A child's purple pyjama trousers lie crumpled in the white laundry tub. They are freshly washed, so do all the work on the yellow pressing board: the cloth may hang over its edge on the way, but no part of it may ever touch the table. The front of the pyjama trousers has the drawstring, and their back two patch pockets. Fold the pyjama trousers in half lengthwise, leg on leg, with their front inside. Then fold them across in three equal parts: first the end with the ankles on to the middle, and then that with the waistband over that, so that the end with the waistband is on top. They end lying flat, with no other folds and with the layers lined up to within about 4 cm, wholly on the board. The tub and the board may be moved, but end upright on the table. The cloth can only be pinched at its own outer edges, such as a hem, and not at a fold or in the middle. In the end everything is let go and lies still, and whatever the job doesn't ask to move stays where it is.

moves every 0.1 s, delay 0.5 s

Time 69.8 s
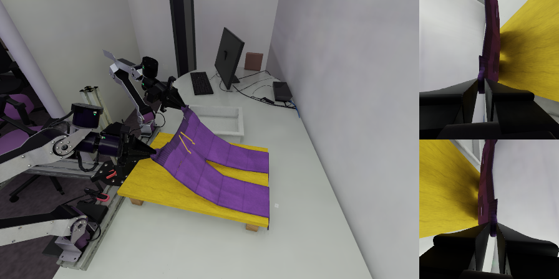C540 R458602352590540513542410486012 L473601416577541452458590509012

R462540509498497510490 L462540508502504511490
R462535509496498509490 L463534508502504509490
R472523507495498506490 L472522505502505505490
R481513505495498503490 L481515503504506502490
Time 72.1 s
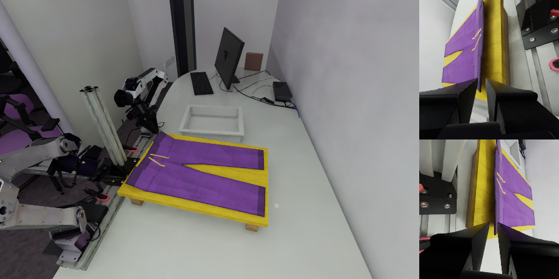C540 R427634359573565521568428483032 L441633423557565449432572515033

hold
hold
R497495498 L498495503
R494490496 L496489506499499501500
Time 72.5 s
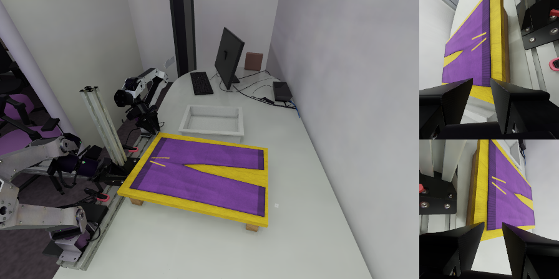C540 R427634359573565521568428483035 L441633423557565449432572515035

R494482488502503501500 L503477508497497504500
R496476480502506503500 L511469511495494507500
R506478472503510505500 L524471509491486512500
R507487483504507504500 L524476502489488508500
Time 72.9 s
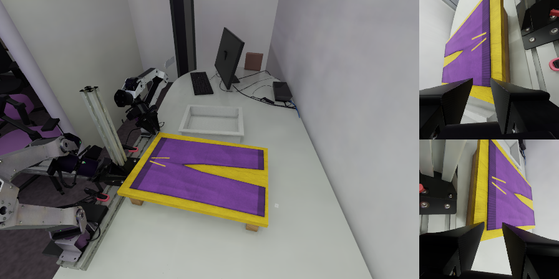C540 R426634358574565520568428484035 L441634424557565450432572515035

R511490479505510504500 L538474500488483510500
R513494479505514506500 L550475488486478512500
R516496480506518507500 L561477476484475515500
R515501488507520507500 L564486464486474517500
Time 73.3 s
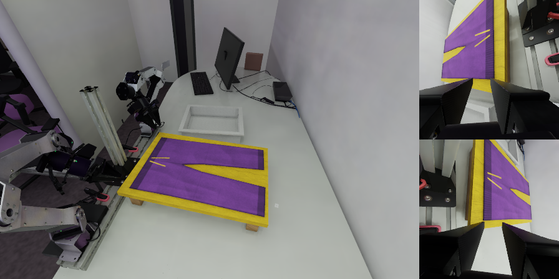C540 R425627351573567515569430480035 L443627428554569452425565511035

R514504492507521507500 L555498459489478517500
R513505493506520507500 L546502454491483516500
R514505493504520507500 L545501453490483515500
R514505494504520507500 L546500452490483514500
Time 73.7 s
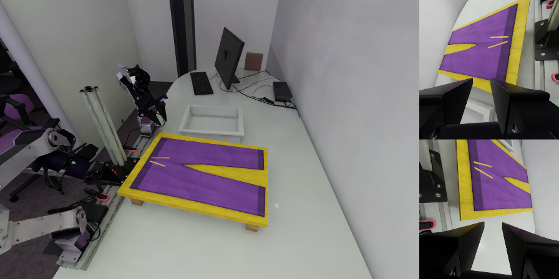C540 R430625344569572506569436466035 L456619423554569452417553484035

R514505494505520507500 L546501452490483514500
R513505496505521507500 L545501450489483513500
R513504498505522507500 L544502448489484512500
R513504502505524507500 L539505444489485511500
